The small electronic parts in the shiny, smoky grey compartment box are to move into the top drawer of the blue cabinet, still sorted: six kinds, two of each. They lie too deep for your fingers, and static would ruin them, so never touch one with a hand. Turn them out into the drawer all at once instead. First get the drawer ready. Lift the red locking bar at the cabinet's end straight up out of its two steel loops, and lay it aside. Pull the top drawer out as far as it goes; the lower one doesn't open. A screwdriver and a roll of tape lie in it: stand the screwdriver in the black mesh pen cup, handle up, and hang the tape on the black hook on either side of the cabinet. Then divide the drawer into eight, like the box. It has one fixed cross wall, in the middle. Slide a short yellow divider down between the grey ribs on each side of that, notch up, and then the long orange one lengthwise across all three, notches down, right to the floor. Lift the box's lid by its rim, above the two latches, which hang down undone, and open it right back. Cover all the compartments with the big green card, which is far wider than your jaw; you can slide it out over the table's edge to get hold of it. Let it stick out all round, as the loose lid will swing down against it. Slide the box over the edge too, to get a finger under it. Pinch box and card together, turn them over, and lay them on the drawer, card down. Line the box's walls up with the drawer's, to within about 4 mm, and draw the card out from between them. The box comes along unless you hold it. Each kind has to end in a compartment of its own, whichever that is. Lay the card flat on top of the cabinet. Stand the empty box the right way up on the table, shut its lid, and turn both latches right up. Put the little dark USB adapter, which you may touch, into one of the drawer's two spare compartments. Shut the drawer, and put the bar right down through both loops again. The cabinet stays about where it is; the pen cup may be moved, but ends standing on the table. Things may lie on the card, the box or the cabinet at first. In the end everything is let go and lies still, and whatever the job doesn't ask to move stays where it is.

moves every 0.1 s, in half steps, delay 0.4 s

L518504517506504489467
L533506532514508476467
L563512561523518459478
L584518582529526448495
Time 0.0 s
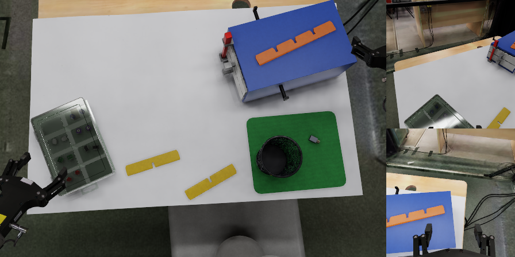C580 R591657325484555582598500519070e623651201 L434658262531557576593498464069e455621146

L594520594528534452500e446548599
L598520597525538457500e439542618
L600524595519542469500
L600520599518544479500
L598514599518542491500e476526660
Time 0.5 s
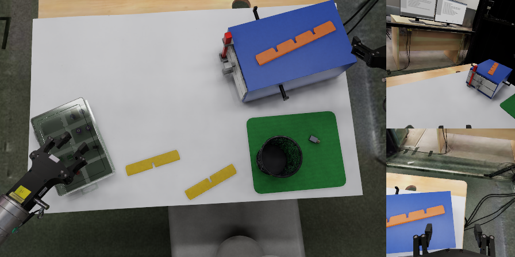C580 R591657325484555582598500519070e623651201 L449660275557528577582477448037e451630158

L594512598516538499500e483508659
L595516592513536510500
L600514595513534518500
L604510596516528525500
L604512594517524533500
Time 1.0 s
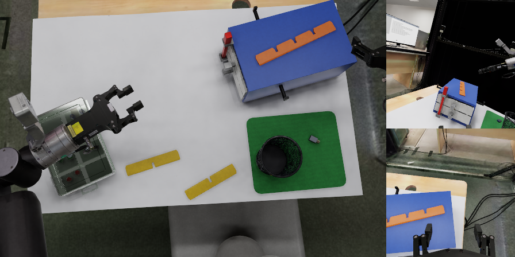C580 R591657325484555582598500519070e623651201 L477667301587502549548474416037e443639197

L595504578516518527500e527472596
L583500564513512522500e519472572
L558506540507506517500
L547498524505502509500
L523500510
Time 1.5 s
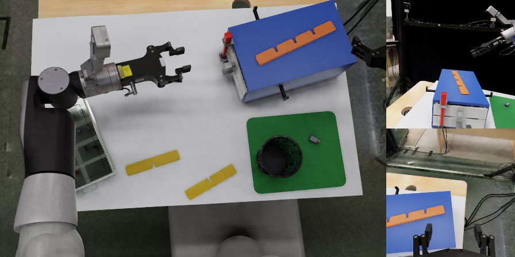C580 R591657325484555582598500519070e623651201 L500672321594517530531492405036e447636226

L510498502
hold
hold
hold
L515504505
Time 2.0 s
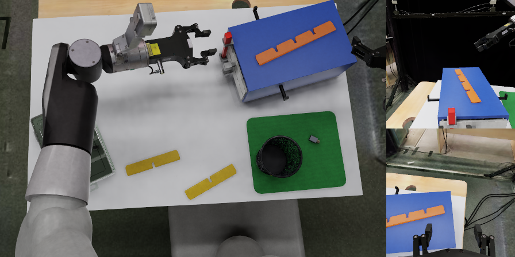C580 R591657325484555582598500519070e623651201 L512673329593526527528500404036e451633236

L529508511
L538510514
L540512517
L536510514500502500500
L531506511e513490522
L515502506e502490514
hold
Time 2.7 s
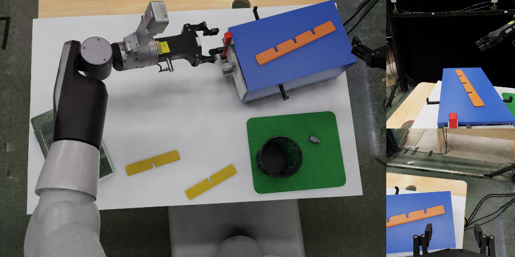C580 R591657325484555582598500519070e623651201 L517675331593526527528500404036e453634238

hold
hold
L498498502500500500463
L498498500500500500464
L500500500500500500477
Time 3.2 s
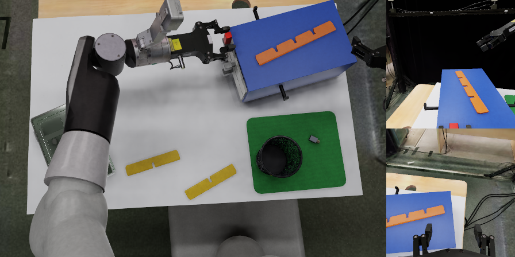C580 R591657325484555582598500519070e623651201 L522676333593526526527500404036e456633241

L500500498500500500487
L500500498500500500487
L500500500498500500487
hold
hold
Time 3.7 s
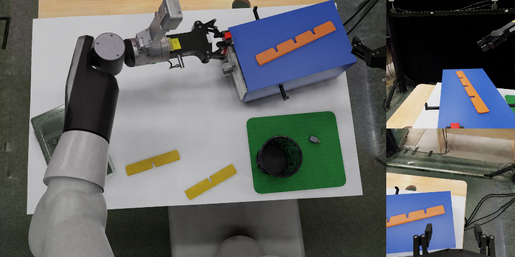C580 R591657325484555582598500519070e623651201 L522676333593526527527501404013e456632241

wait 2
L500480498
L500460498
L500438500
L500426500
L500414500
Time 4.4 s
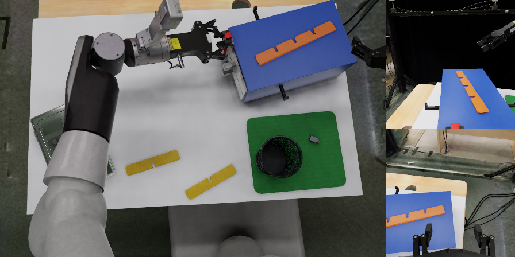C580 R591657325484555582598500519070e623651201 L522675333593527526528499404013e455632241

L498408500
L497414493501508504490
L496422487500514510490
L490454476498526528490e472436538
L483486465497536544490e479418553
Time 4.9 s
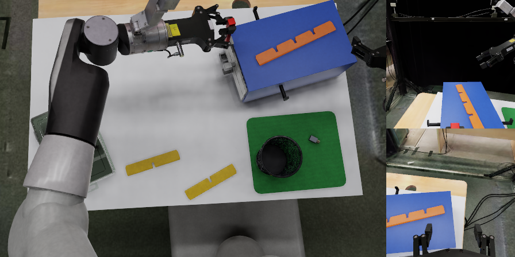C580 R591657325484555582598500519070e623651201 L522656333593527526528499404013e448628240

L479500468498536550490
L480504471500534551490
L485512469504532553490
L477520468509530560490
L477528464512530563490
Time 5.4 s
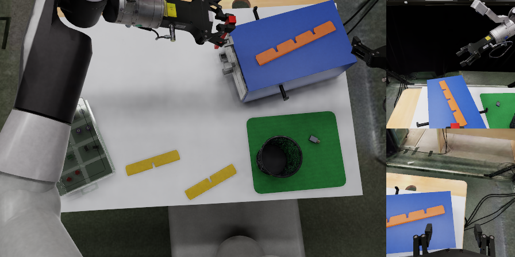C580 R591657325484555582598500519070e623651201 L519648326587549505506499400013e443616246

L478532462514530563490e512416528
L482544461516528563490e518432525
L481554465520526564490
L486574459520524562490
L488590460523522560490
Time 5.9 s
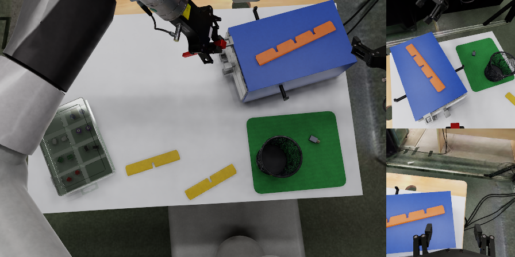C580 R591657325484555582598500519070e623651201 L513656316544589488476499403013e444593257

L492612462520520550490e564496532
L495624469516516541490e572516532
L493612479510510528490
L503600484504506513490
L499572492
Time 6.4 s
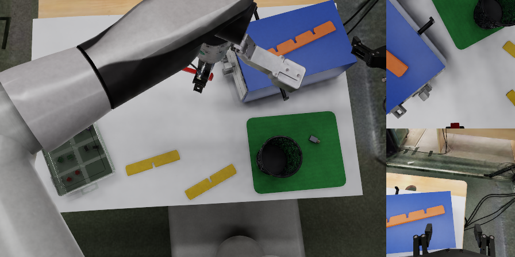C580 R591657325484555582598500519070e623651201 L508674308493600503461500408013e451586262

L501552492
L500538498e518510503
L501534496e517506505
L500516500
L502506498
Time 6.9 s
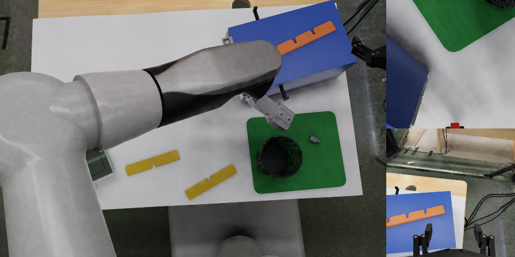C580 R591657325484555582598500519070e623651201 L507698305476597511456500410013e463594267

L503502496
hold
hold
hold
hold
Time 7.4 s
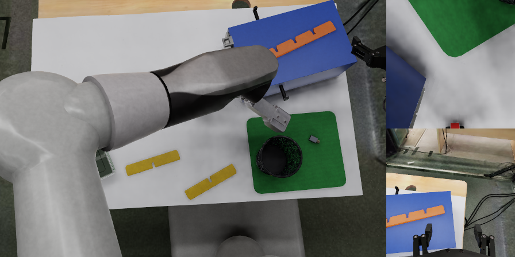C580 R591657325484555582598500519070e623651201 L507703305476597511455499411013e465596267

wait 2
L500504500
L500506500
L500506500
L502506502
L502508502
L500506500
L500500500
hold
L500498500
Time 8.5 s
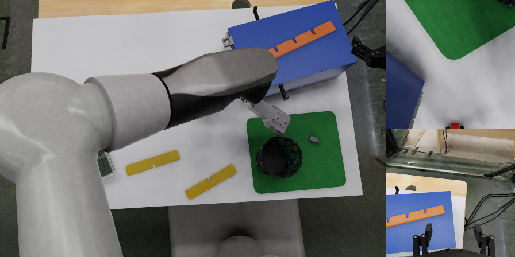C580 R591657325484555582598500519070e623651201 L507704305476597511456499410013e466596267

hold
L500500500500500500521
L498500500500500500521
L498498500500500500517
hold
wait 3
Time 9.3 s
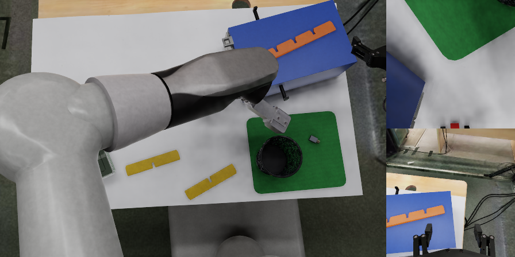C580 R591657325484555582598500519070e623651201 L508704305477597511455499411033e465596267

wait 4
L500480500
L500460500
L501458506503498494500
L503468507504494490500
L500476510506484475500
L499480516509476459500
L493480517507466442500
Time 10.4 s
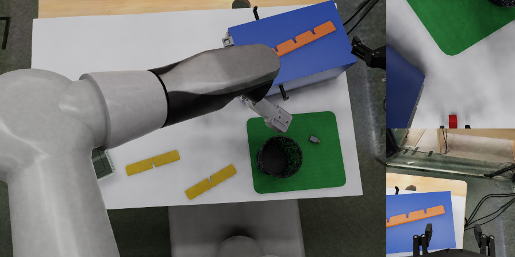C580 R591657325484555582598500519070e623651201 L507699305477597511456500410033e463594266

L497476520507462432500
L492474523499460429500
L497476522494460426500
L500478528489462431500
L502482527486468435500
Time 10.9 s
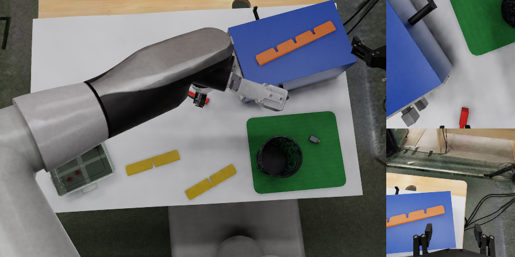C580 R591657325484555582598500519070e623651201 L509692309510598516477518404033e445596257

L514484529487474445500
L517492523485480457500e510546485
L530494517490490472500e518540499
L532500513494494485500
L523500508497498493500
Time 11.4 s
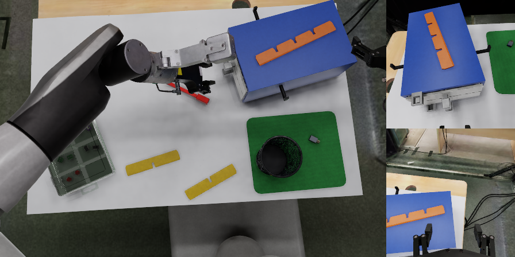C580 R591657325484555582598500519070e623651201 L511684315562575521519511402033e431605241

L508500503
hold
hold
L514512504
L527524506
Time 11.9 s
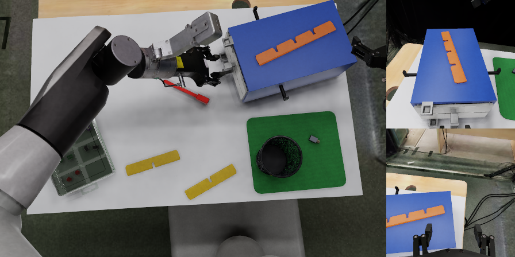C580 R591657325484555582598500519070e623651201 L517683319573565521528500404033e434612240

L534526505
L530526505
L516516503
L506508499
hold
hold
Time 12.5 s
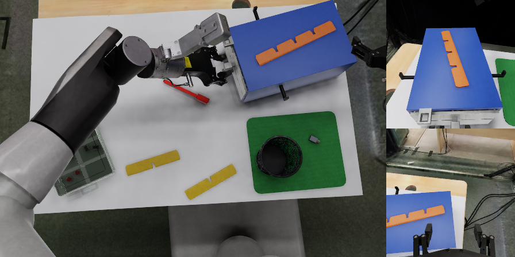C580 R591657325484555582598500519070e623651201 L522687321573564521528500404033e437614242

L500502498500500500467
L500502498500500500467
L500502498500500500480
L500502500502500500486
L500502500502500500486
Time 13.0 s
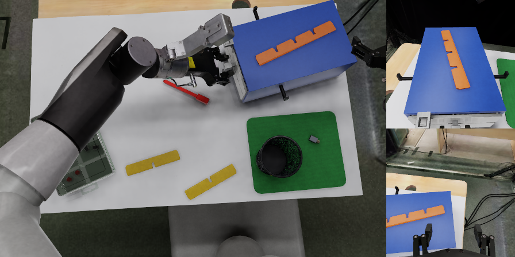C580 R591657325484555582598500519070e623651201 L522688321573564521528500404020e438615243

L500502500500500500486
hold
hold
hold
hold
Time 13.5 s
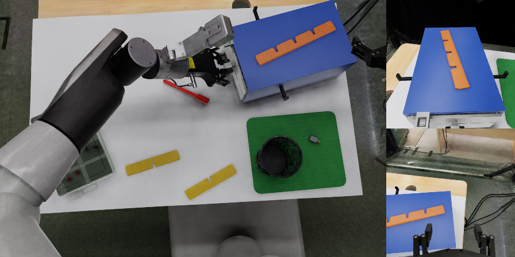C580 R591657325484555582598500519070e623651201 L523688321574564521528500404014e438615243

L485500495
L467500491
L450502486
L442502483
L432502481
L425502478
L421502477
L421502477
L421502477e476496462
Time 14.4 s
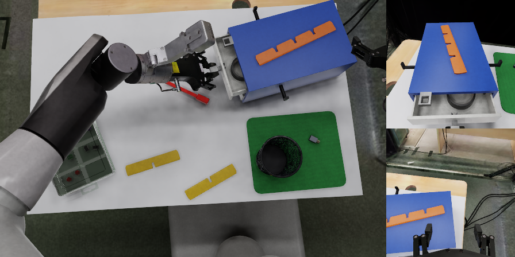C580 R591657325484555582598500519070e623651201 L513688318574564521527500404014e433613239

L421502477e478498460
L421502477
L421502477
L421502477
L421502477
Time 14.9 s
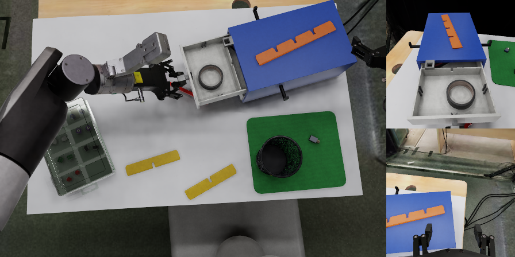C580 R591657325484555582598500519070e623651201 L494688312574564521527500404015e426610230

L430502479
L440502482
L454502486
L463502488
L471500491
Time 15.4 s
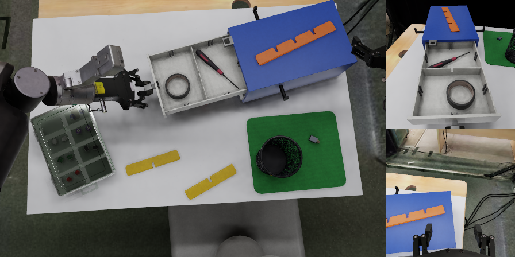C580 R591657325484555582598500519070e623651201 L475688307574564521527500404015e422608224

L475500492
L485502495
L490502496
L494500497
L496500497
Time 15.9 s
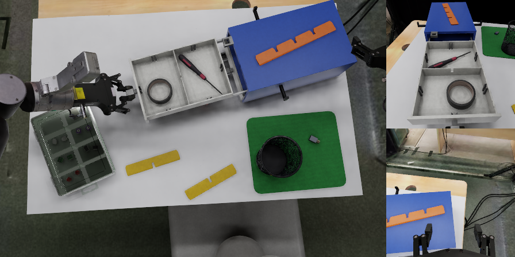C580 R591657325484555582598500519070e623651201 L466688304574564521528500404014e421606222

L496502497
L496502497
L496500497
L496500497
L496500497
L496500497
L496502497
hold
L498500500500500500514
L498500500500500500514
L498500500500500500512
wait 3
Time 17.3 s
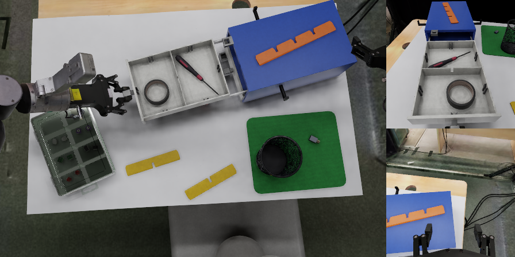C580 R591657325484555582598500519070e623651201 L465688304574564521528500404020e421606222

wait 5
L498476500
L494452499
L515438494503492494500
L543440487506484489500
L572460469503478482500
L591474462502474478500
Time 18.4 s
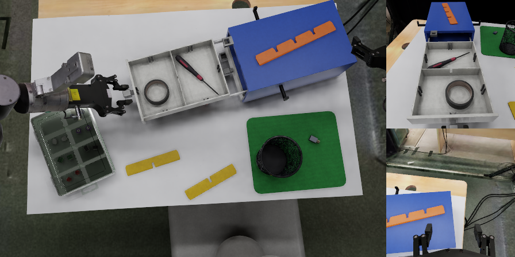C580 R591657325484555582598500519070e623651201 L464684303574564521528500404027e419604219

L611486451493474481500
L624492447484474483500
L632494444479478493500
L632496444476484500500
L636492447476492508500e514548514
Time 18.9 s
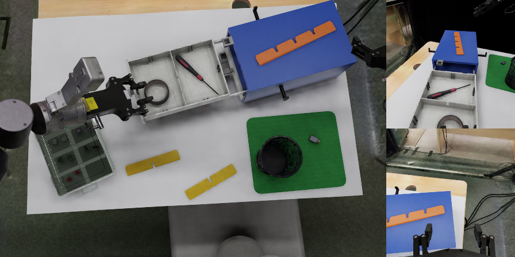C580 R591657325484555582598500519070e623651201 L483673299575552540549496413027e415598209

L638494447475498516500e527574535
L639490451478506523500
L637492453481514527500
L621488465492518527500
L606492470496520526500
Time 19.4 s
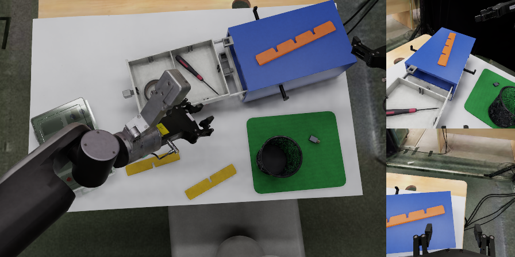C580 R591657325484555582598500519070e623651201 L515673287565565539563483425027e419605212

L576500478497516518500
L555502487500514510500
L523504494501506506500e522498530
L511500496e503490517
hold
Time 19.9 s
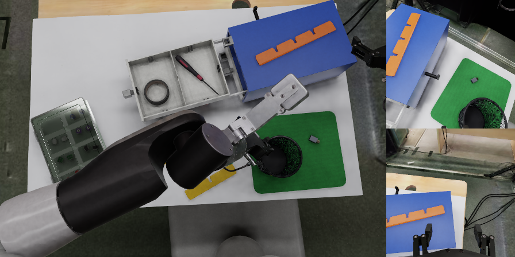C580 R591657325484555582598500519070e623651201 L541674278550583524557490419027e435623230

hold
hold
L498514500
L498528500
L498538498e494484511
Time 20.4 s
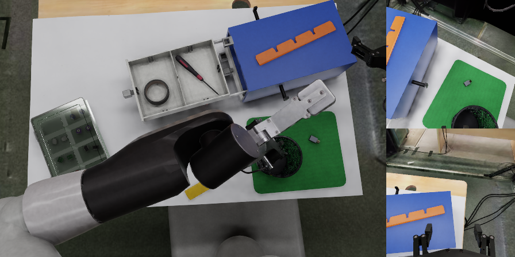C580 R591657325484555582598500519070e623651201 L544674277548584524555492417027e439624235

L499542496e494482515
L496536501
L496530499
L498516498
L501506496
hold
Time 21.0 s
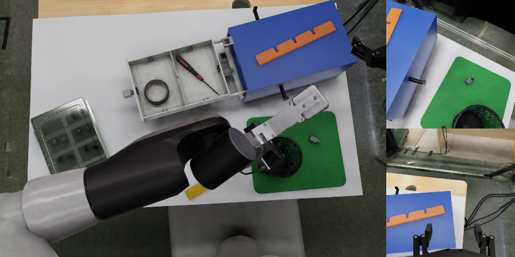C580 R591657325484555582598500519070e623651201 L544682277548584524555492417027e439623236

hold
L500502500498500500472
L500502500498500500472
L500500500500502500485
hold
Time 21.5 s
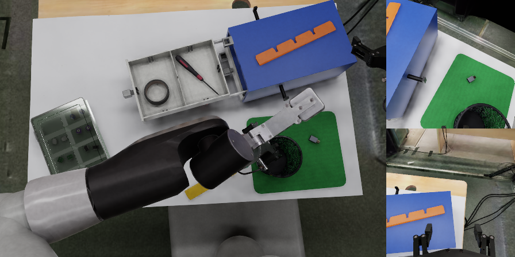C580 R591657325484555582598500519070e623651201 L544684277548584524555492417027e439623236

hold
hold
hold
hold
hold
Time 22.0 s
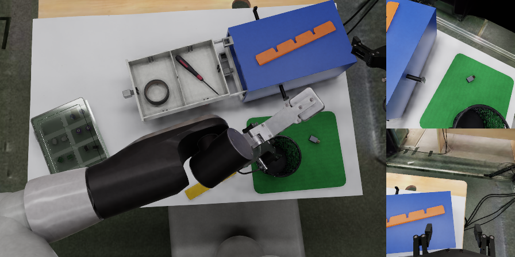C580 R591657325484555582598500519070e623651201 L544684277548584523555491417005e438622236

hold
L500476500
L500450500
L489408508500494500496
L474382512500490500496
L443382525500482500496e455432505
L414398531500474500496e436408492
L382420540501466504496
L373438534499462504496
L363454533499458504496
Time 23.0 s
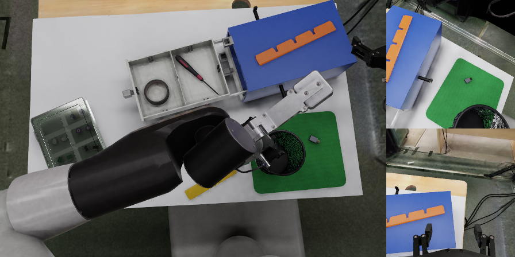C580 R591657325484555582598500519070e623651201 L539666277546586522559489420005e435618236

L360462526499456504496
L357470518499452504496
L356474513499450504496
L355480505499450504496
L356482499501450504496
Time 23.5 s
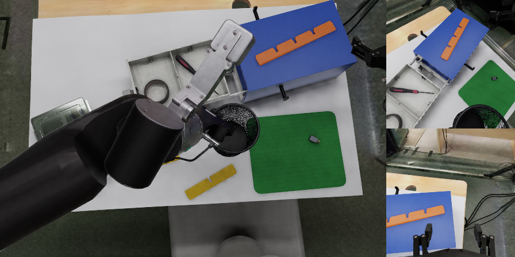C580 R591657325484555582598500519070e623651201 L509649284536587533582488444005e419598223

L356488487501448504496
L357490481501446504496
L357498469503444505496
L360504461504442503496e530420412
L365518448504442503496e536420425
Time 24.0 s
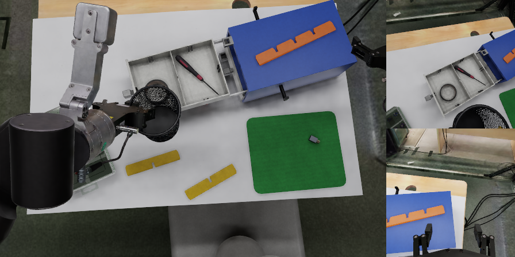C580 R591657325484555582598500519070e623651201 L469643286513588546599490491005e413579194

L367530442503444505496
L397562445502454502496
L422584457502464502496
L449554528498494500496
L467512602496522497496
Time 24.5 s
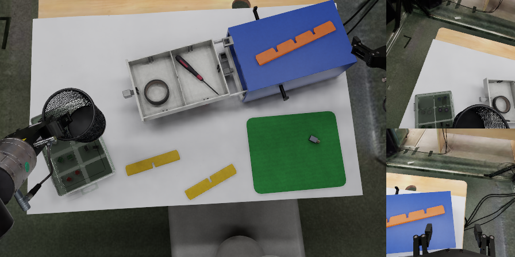C580 R591657325484555582598500519070e623651201 L437644278489586550593491536005e418565176

L469496643500530498496
L469502643502528498496
L471514643502528498496
L473520642502526498496
L476532636503526496496
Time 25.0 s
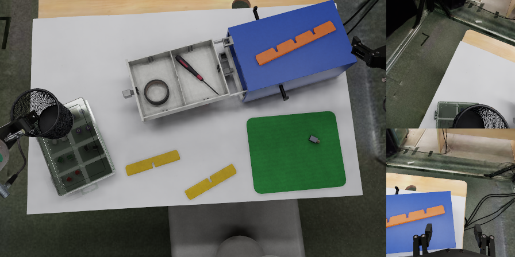C580 R591657325484555582598500519070e623651201 L418655288485586549591493541005e416571184

L477538632503526496496
L479554616503520496496e537580613
L487566605503518496496e547564611
L497580566501512496496
L500572540
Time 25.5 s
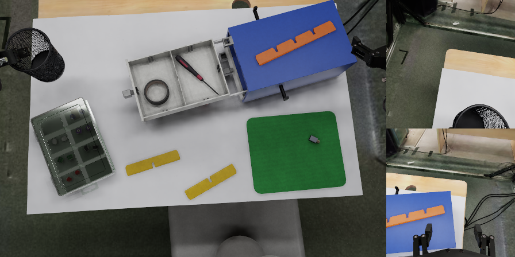C580 R591657325484555582598500519070e623651201 L409662323498585552598493516005e415592210

L499560516
L503548505
L504538501
L504530499
L504516501
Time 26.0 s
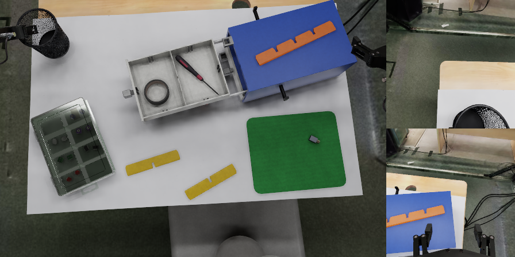C580 R591657325484555582598500519070e623651201 L406678338504585553599491507005e423603229

L502508498
hold
hold
hold
hold
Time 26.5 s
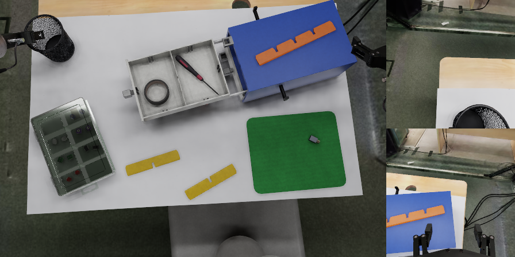C580 R591657325484555582598500519070e623651201 L406685338504585553599491507005e425606232

hold
L502500502500502500526
L502500502500502500526
L500500500500500500519
hold
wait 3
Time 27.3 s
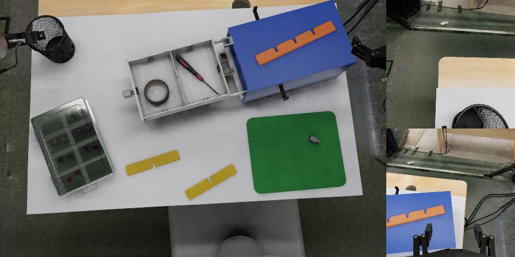C580 R591657325484555582598500519070e623651201 L407685339504585553599491506029e425605231

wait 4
L500476500
L502452502
L514412502499510506500
L529386499496522510500
L564394494491546521500
L593414487485566530500
L614438484485576530500
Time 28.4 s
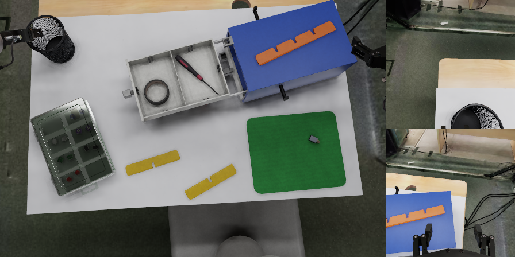C580 R591657325484555582598500519070e623651201 L408679338504585552600492505029e423603231

L610450483485578528500
L612468482484580524500
L618474486484582522500
L614486484485584518500
L616492484486584514500e536478552
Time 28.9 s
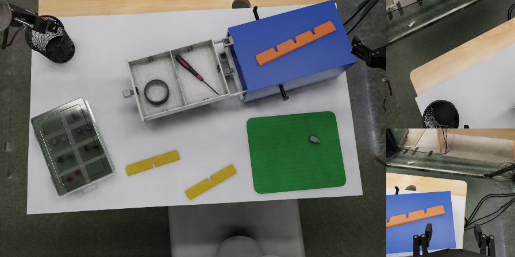C580 R591657325484555582598500519070e623651201 L428658333509592537588510454029e421590232

L612502482486584512500
L617508480487586506500
L613520480488584502500
L612528482488584500500
L608546481488580496500
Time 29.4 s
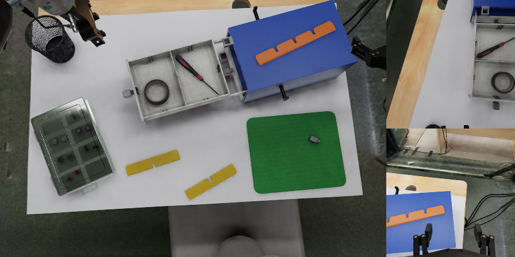C580 R591657325484555582598500519070e623651201 L461655327514598512520509402029e430581245

L602556482491578494500
L577570484491558494500
L557576487493540495500
L528562492496520497500e543512521
L511548496498508500500e530498515
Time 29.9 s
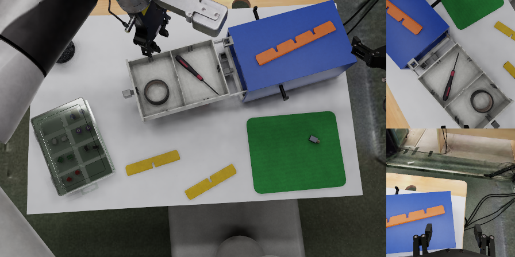C580 R591657325484555582598500519070e623651201 L490663322517598490446501416029e444582258

L495520503
L498506502
hold
hold
hold
